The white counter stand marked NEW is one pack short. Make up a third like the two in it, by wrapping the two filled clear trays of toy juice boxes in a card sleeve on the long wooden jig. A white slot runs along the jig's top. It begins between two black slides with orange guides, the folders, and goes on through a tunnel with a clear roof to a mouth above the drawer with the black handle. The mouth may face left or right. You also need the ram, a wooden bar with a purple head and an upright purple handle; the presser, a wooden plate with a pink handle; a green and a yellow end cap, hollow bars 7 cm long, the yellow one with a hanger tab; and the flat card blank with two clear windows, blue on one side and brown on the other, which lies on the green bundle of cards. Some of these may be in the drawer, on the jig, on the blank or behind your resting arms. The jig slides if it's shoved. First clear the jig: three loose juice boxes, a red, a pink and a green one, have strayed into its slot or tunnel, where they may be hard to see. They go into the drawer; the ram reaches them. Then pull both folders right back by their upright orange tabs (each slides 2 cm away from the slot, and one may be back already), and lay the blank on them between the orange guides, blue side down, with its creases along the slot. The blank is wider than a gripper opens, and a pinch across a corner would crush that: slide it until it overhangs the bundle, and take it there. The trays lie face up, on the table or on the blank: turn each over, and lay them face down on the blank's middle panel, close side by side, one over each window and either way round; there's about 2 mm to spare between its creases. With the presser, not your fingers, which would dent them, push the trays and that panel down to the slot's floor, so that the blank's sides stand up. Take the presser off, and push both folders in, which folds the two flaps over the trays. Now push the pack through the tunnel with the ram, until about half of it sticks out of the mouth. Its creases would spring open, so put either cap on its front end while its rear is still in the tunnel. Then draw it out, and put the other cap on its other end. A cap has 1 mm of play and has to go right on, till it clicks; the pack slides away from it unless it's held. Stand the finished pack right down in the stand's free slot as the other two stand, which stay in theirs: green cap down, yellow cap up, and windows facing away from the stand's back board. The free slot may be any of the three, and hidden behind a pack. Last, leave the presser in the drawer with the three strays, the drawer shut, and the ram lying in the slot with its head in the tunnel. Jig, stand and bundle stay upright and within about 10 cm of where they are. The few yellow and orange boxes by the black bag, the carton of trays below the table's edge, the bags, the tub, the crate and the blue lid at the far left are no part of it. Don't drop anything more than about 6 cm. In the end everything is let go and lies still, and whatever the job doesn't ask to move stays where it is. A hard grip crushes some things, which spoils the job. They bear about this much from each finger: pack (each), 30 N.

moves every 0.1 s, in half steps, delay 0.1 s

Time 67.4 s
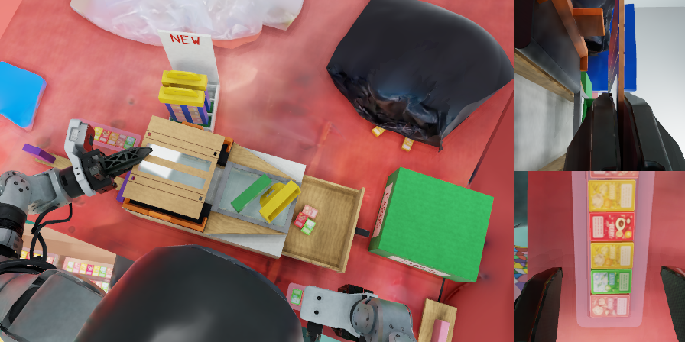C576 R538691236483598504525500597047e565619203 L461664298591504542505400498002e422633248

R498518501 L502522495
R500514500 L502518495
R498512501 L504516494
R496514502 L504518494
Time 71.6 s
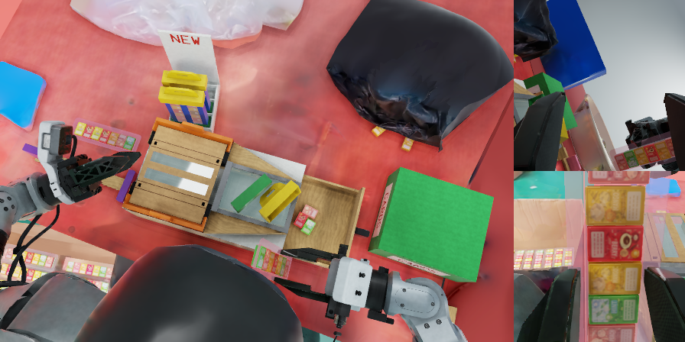C576 R508643254404513525525501597029e563620200 L461644290593478530494411454049e418630239

R481426546517504549490 L582422447587512489500
R494456527510502528490 L591442432587512489500
R500474515506502515490 L598456420587512489500e556556478
R505486507504502505490 L607474410586512487500
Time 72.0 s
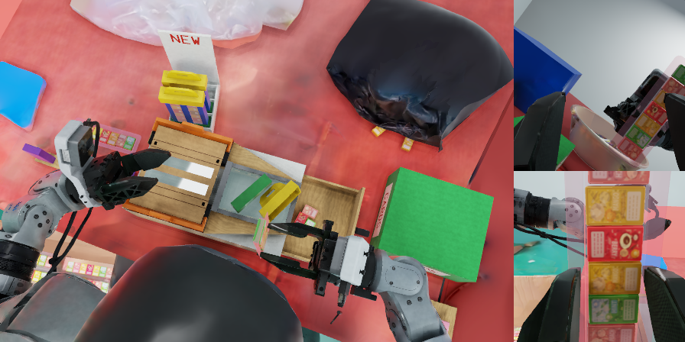C576 R504633261404487526526501596029e560628205 L476631281591459508483447417049e424636234

R502486506504500505490 L610486406587512489500
R502486504504500505490 L595500417571512493500
R502486504 L581508430555510496500
R502488504 L548508455530506498500
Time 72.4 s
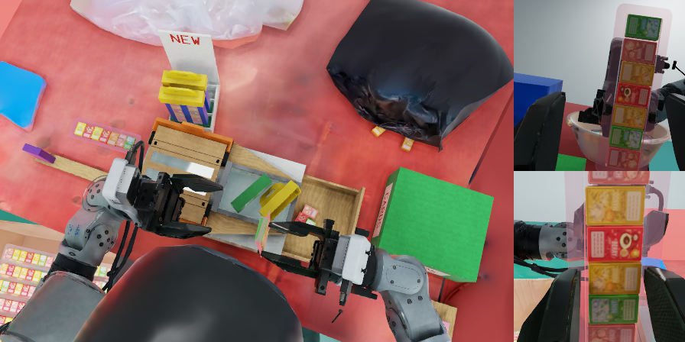C576 R505632261405485526526501596029e560628205 L493628268587454483476491403049e435645231

R501492502 L524504474514504498500e503502501
R500494500 L508500488e493498505
L506498493
L505494496
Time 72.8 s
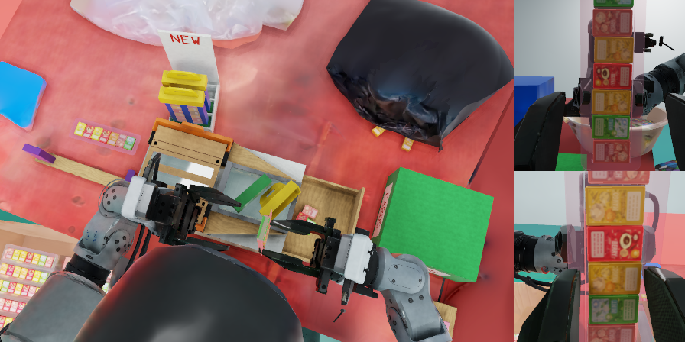C576 R505631261405484526527500596029e560628205 L497630264587457476474501404049e437646231

L505496496
L503496497
L502496499
L502498499
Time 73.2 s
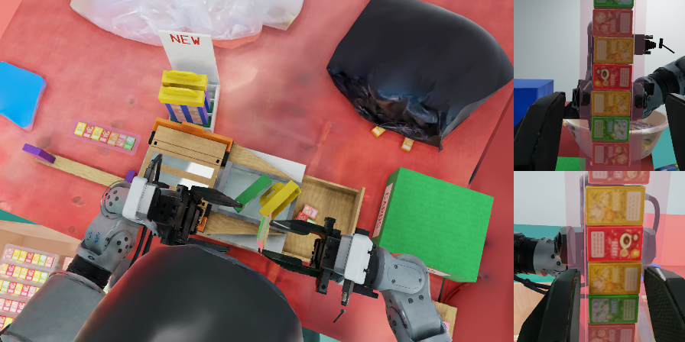C576 R505631261405484526527500596029e560628205 L497629263586456476474501404049e437646231

hold
hold
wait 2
L508494499
L517488495
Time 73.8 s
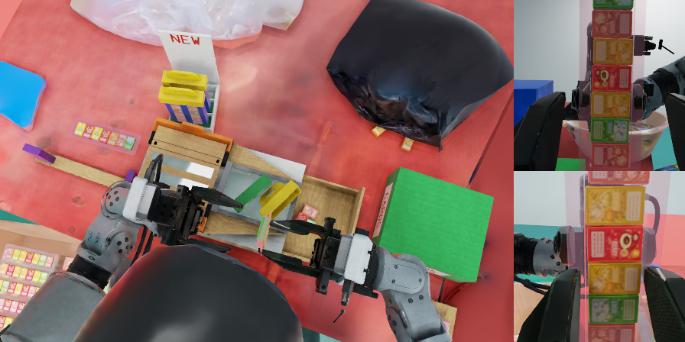C576 R505631261405484526527500596029e560628205 L497629263586455476474500403049e437647231

L531482491
L538478488
L533482490e500502509
L523490492e497500508
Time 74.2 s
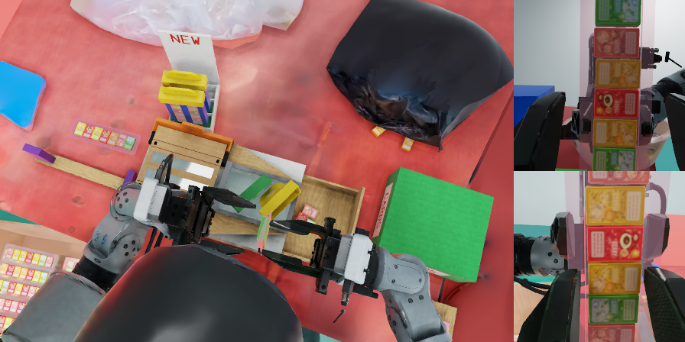C576 R505631261405484526527500596029e560628205 L502625262586454477474501403049e438647232

L517496493
L513496494
L511498495
L511498495
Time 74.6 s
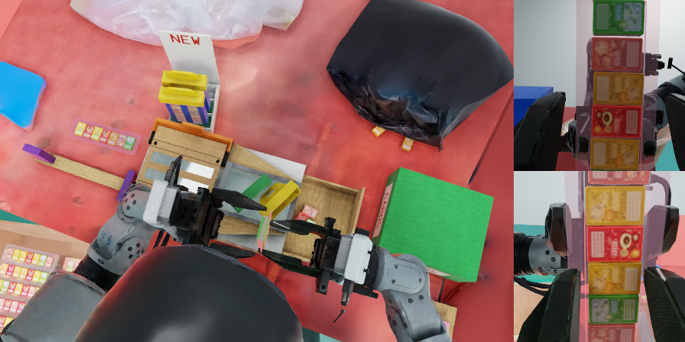C576 R505631261405484526527500596029e560628205 L505624261586455477474500403049e438647233

L509498496
L507500497501500502492
L504502498501500502492
L504502498501500502484
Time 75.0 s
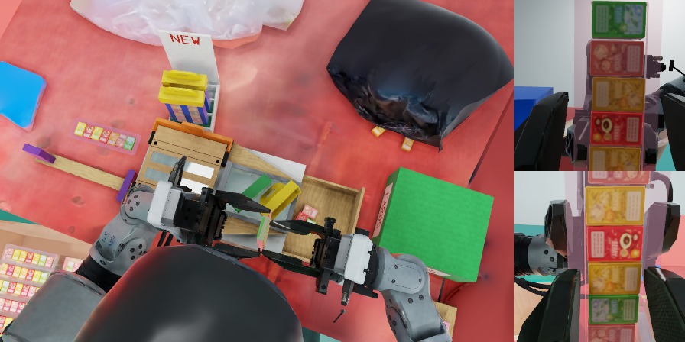C576 R505631261405484526527500596029e560628205 L506623261586455477474500403042e439647233

L502502499501500502484
L502502499501500502484
L502502499501500502484
L502502499501500502492
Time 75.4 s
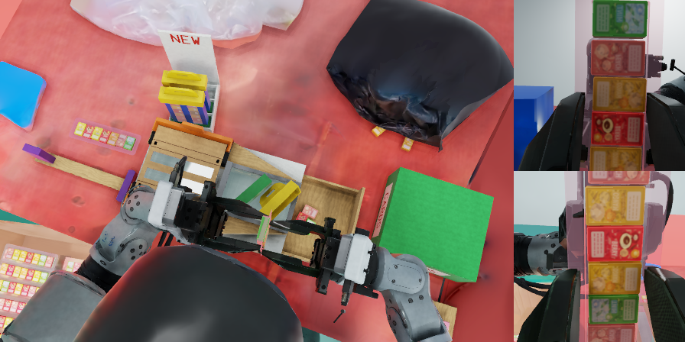C576 R505631261405484526527500596029e560628205 L506623261586455477474500403029e439647233

L502502499501500502492
L500502500499500503492
hold
hold
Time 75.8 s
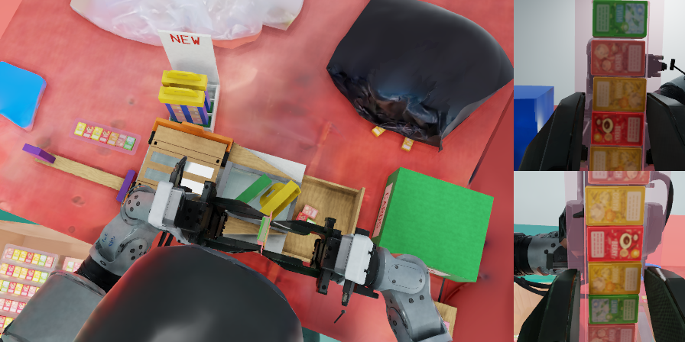C576 R505631261405484526526500596029e560628205 L506623261586455477474501403029e439647233

hold
hold
R500502500499500498522
R500502500499500498522
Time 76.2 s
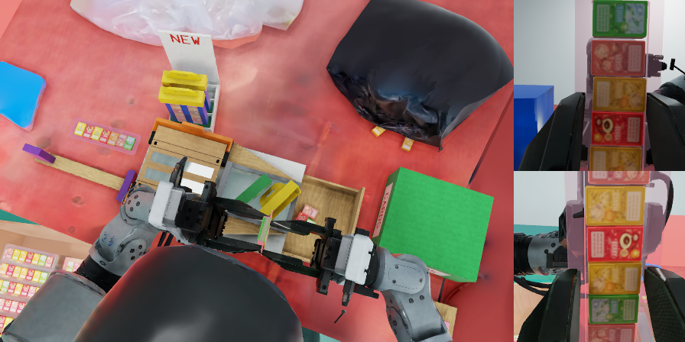C576 R505631261405484526526500596032e560628205 L506624261587456477474500403029e439647233

R500502500502500499514
hold
hold
hold
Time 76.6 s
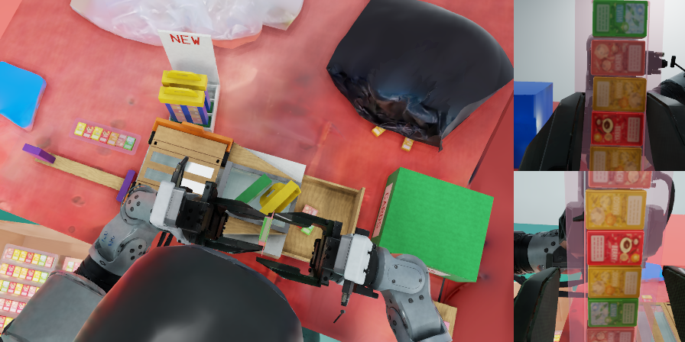C576 R505631261405484526526500596049e560628205 L506624261587457477474500403029e439647233

hold
R515502495 L481506511504502509490
R529504492 L461514521506502519490
R542504491 L451538543514500546490
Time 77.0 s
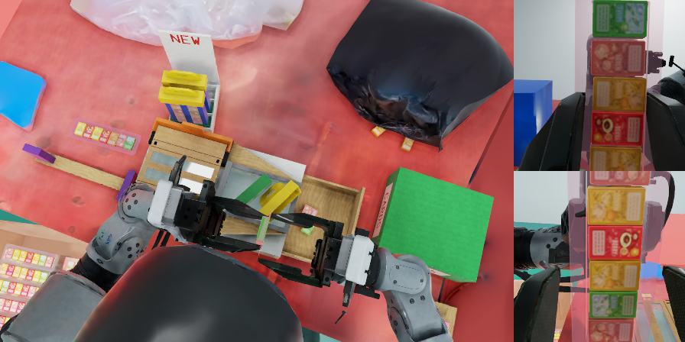C576 R506632261405484526526499597049e560628205 L505625262588460475473500404029e436646235

R546504491 L450558556519498564490
R533502495 L450570565523498577490
R517500499 L450572570524496579490
R507498501 L447576573525496583490
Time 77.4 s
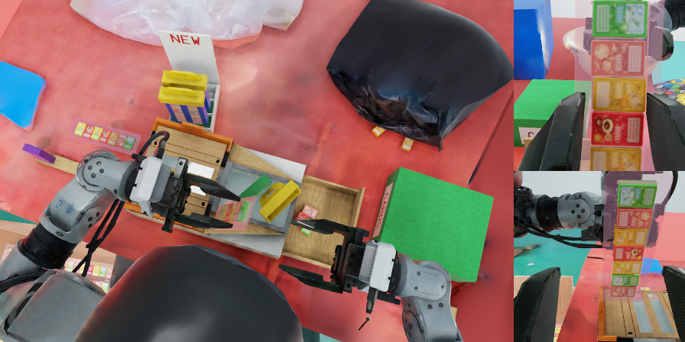C576 R512633259405484526526499597049e561627203 L496635270596500471471500404029e426638244

R504498500 L445578574525496583490
R503498501 L444578577524494581490
L443578575524494581490
L442578573525496583490
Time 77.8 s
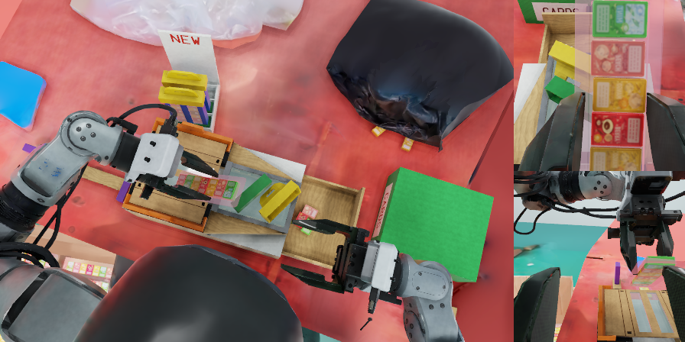C576 R512633259405484526526499596049e561627203 L487648281582550473469500405029e421627256

L439578575526496585490
L445568565522494571490
L451560554517492560490
L467536534511494535490
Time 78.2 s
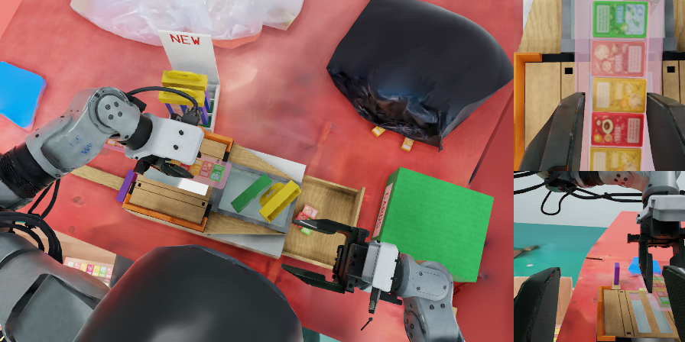C576 R512632259405484526527499596049e561627203 L479660291551584482468499405029e423619266

L477516523506494519490
L487502516505494507490
L493494518506496504490
L495490519507496501490
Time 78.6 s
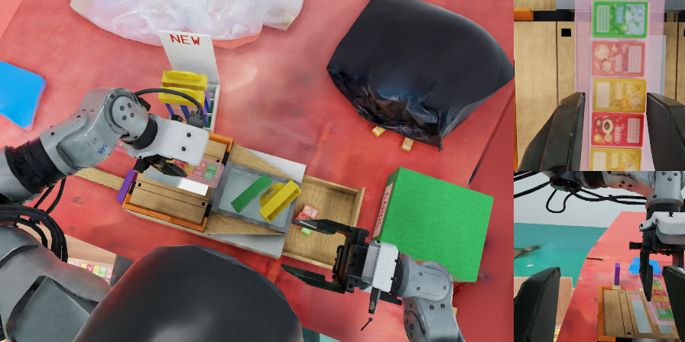C576 R512632259405484526526499596049e561627203 L476665292541590483469496405029e424618268

L495490519507496501490
L498492516506496499490
L498494512
L500496509
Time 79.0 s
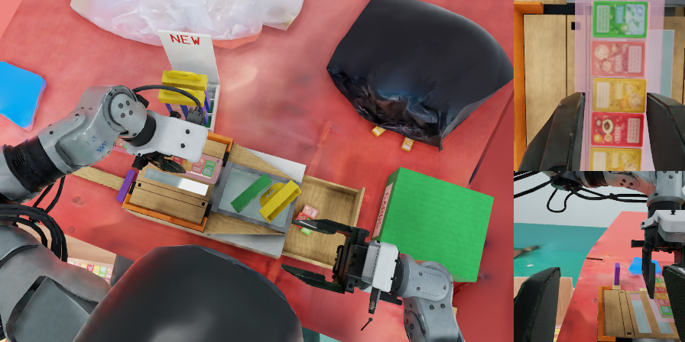C576 R512632259405484526526499596049e561627203 L476664294541590486471498404029e424618268

L500498504
hold
hold
hold
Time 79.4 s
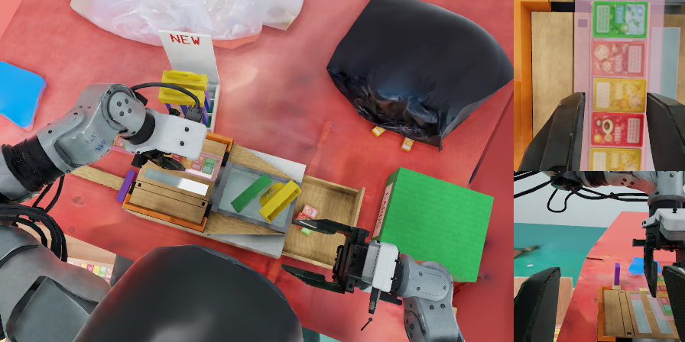C576 R512632259405484526526499596049e561627203 L476664294541590487471499404029e424618268

L500506500
L500514500
L500522500
L500526496
L500524496
